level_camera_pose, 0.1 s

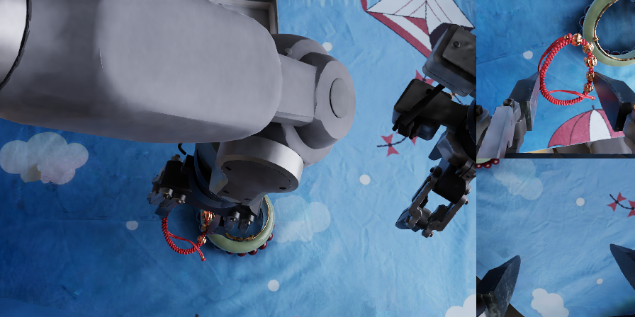R 354 751 276, 0 100 2, 48 -2 88, 87. L 121 793 240, -6 100 1, 97 6 -24, 48. Camera 863, 20 91 36, 98 -21 0
R588688319500600502548498588087 L530698310494600501597506476048

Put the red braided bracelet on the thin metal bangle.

R588688318500600501548499588088 L539700313498600498600502501038
